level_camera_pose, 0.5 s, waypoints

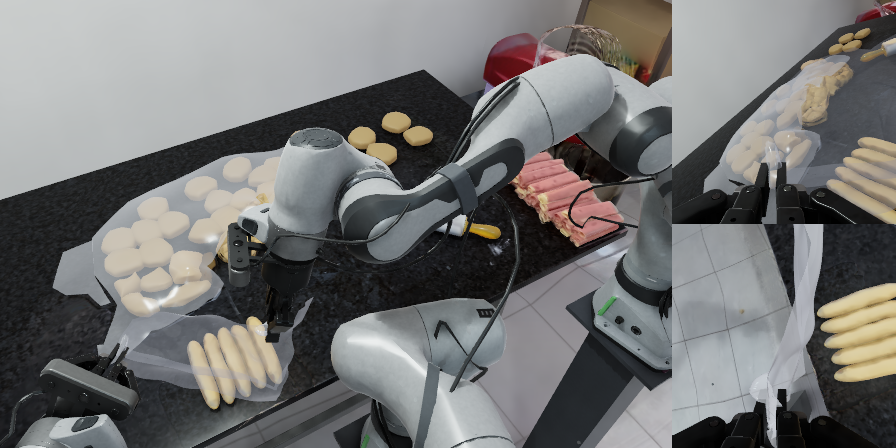R -103 781 515, -23 94 -25, -18 21 96, 10. L -343 781 473, 7 34 94, 87 43 -23, 9. Camera 1057, 0 72 70, 100 0 0
R474695379477594475482521596010 L414695368507534594587543477009

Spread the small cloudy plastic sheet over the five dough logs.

R473697379477593470483526595000 L413697368508539592587541474000
